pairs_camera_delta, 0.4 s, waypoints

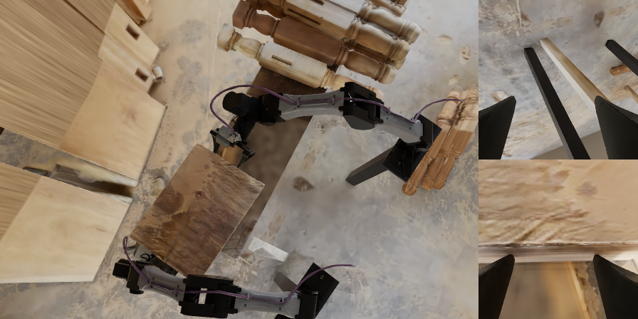R -39 -2 1203, -50 85 19, -83 -53 16, 87. L -198 334 1282, 22 -14 96, 43 -87 -23, 87. Camera 1239, 0 -21 -98

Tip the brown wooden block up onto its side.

R: position x=+2 y=-4 z=-1 rotation rx=+1.4 ry=-1.2 rz=+0.4 | L: position x=-1 y=-50 z=-79 rotation rx=+6.8 ry=-3.1 rz=+0.2
